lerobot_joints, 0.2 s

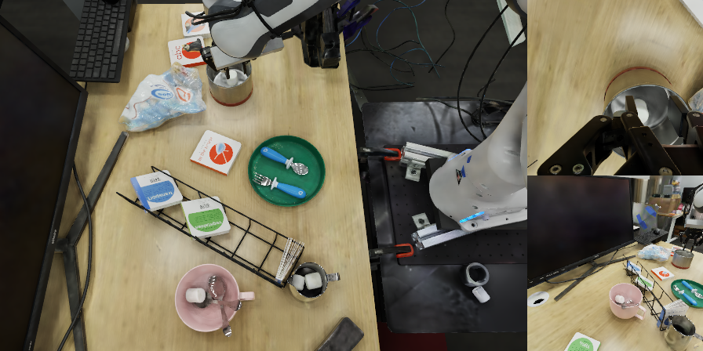R joints -17 18 -11 -120 5 138 38, 516 -270 136, 0 -1 -100, 94 34 0, 36. Camera 454 275 851, 0 -37 -93, -100 1 0
{"j1.pos": -16.9, "j2.pos": 17.9, "j3.pos": -10.7, "j4.pos": -120.2, "j5.pos": 5.1, "j6.pos": 138.0, "j7.pos": 38.2, "grip.pos": 41}

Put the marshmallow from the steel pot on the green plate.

{"j1.pos": -18.9, "j2.pos": 22.1, "j3.pos": -10.5, "j4.pos": -114.9, "j5.pos": 6.5, "j6.pos": 136.4, "j7.pos": 35.1, "grip.pos": 41}
